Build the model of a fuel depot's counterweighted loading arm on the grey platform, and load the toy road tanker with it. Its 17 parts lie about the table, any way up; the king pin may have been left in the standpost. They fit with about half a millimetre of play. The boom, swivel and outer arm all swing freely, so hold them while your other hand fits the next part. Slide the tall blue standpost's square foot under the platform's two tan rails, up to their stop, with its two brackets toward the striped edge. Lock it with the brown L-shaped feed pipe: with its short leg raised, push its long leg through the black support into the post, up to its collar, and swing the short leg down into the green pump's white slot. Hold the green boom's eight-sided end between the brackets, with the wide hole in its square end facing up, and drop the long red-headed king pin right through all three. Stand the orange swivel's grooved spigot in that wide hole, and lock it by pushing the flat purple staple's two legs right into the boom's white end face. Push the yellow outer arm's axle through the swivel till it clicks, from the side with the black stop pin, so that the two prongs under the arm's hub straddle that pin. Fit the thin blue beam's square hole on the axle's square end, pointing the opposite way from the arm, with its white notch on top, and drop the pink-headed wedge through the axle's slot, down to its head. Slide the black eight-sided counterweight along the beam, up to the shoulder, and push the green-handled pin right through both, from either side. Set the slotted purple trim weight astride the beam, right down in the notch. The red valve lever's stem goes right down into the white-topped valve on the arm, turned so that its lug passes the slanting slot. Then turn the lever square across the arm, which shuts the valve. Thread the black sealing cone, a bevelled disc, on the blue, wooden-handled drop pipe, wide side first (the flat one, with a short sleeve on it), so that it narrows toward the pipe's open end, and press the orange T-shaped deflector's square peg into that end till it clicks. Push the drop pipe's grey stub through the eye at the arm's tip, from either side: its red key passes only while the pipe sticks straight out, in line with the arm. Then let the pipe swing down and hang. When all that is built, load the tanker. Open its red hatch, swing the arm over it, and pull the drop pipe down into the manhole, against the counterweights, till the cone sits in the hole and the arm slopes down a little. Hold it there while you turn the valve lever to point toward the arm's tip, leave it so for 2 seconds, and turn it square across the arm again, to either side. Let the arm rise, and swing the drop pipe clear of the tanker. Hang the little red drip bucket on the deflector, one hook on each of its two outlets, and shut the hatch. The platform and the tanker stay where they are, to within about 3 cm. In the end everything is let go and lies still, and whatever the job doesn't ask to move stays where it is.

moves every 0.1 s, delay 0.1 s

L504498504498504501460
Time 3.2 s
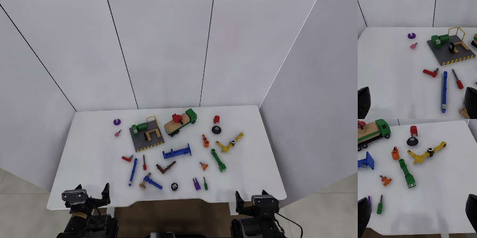C556 R567707303493551586600505505100 L413700308496548588600500504100

L508497509496507503460
L514495515494512504469
L519492520493516505489
L524491526493520505500
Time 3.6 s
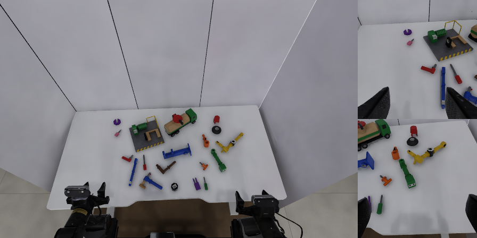C556 R567707303493551586600505505100 L416700311502554584600504495055

L526490529492522505500
L528492532493523504500
L529493534493522504500
L530496536494522503500
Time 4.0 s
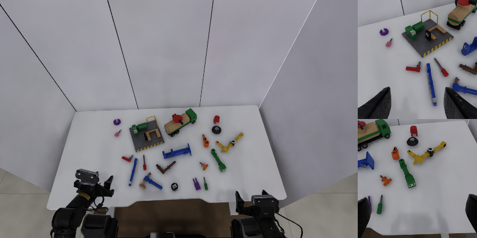C556 R567707303493551586600505505100 L424699320519563575595508470055

L530498537494522504500
L522498526497516502500
L523500526497515500500
L524503529497516501500
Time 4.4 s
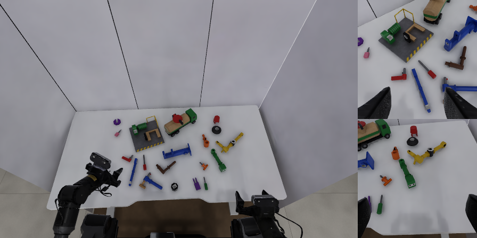C556 R567707303493551586600505505100 L432699329530569566586510451055

L522503527497515500500
L524505528498515500500
L527508530497515500500
L526509530497514500500
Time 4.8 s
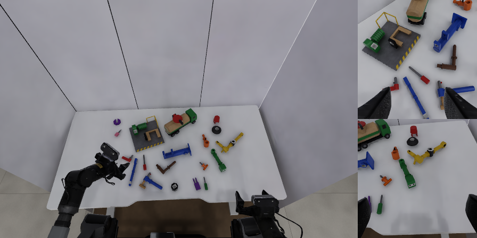C556 R567707303493551586600505505100 L439702338539573556576509435055

L527512530498514500500
L527515530498515499500
L529518531498515499500
L529521530498514499500
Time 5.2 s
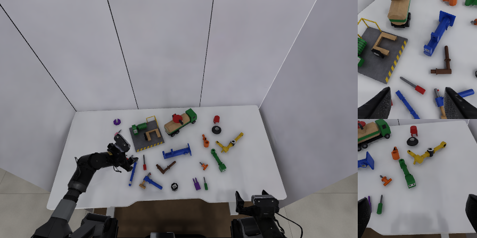C556 R567707303493551586600505505100 L446708346545577546566506425055

L529523528498513499500
L529525527498513499500
L521516520499509499500
L520518518499508499500
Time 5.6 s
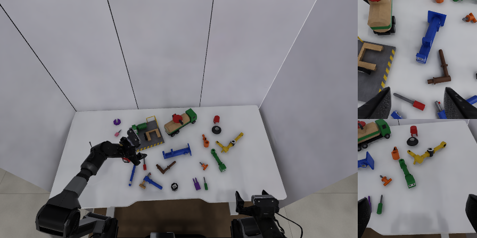C556 R567707303493551586600505505100 L456717355552579534552503414055

L522522518499509499500
L525529521498510500500
L519521515499507499500
L518522514499507499500
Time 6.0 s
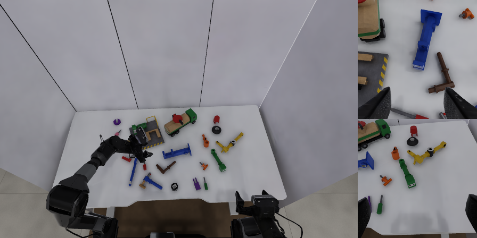C556 R567707303493551586600505505100 L462725359554580527543501410055

L520526514499507499500
L523533516499509500500
L518524511499506499500
L517525509499506499500
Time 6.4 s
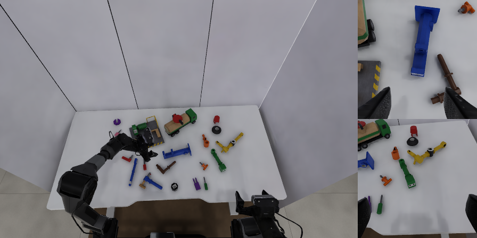C556 R567707303493551586600505505100 L466733363555580521536500407055

L517526509499506499500
L517529509499506500500
L515526507499505500500
L513521506500504500500
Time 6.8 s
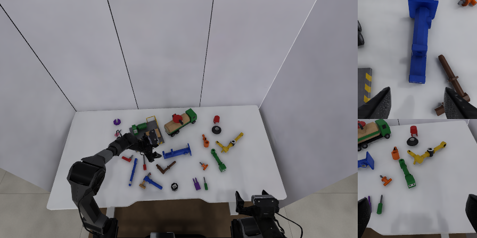C556 R567707303493551586600505505100 L471742365556581516529498404055

L511517505500503499500
L510514504500503499500
L508511503
L508509502
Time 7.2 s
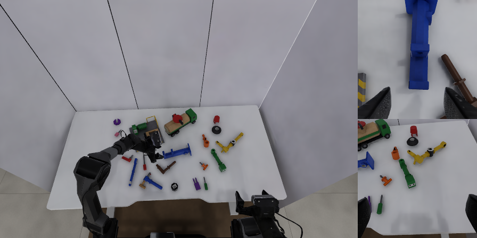C556 R567707303493551586600505505100 L473748366556581514526499403055

L507509502499501499500
L507509502
L507509502499502500500
L506507501
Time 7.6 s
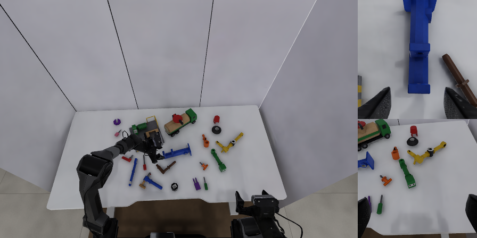C556 R567707303493551586600505505100 L474751366556582513524498403055

L505504501
L504502501
L504501501
L504501501
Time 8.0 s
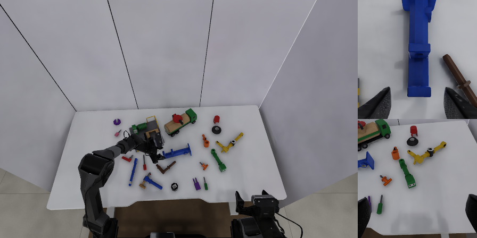C556 R567707303493551586600505505100 L475752367556582512523498403055

L503501500
hold
hold
hold
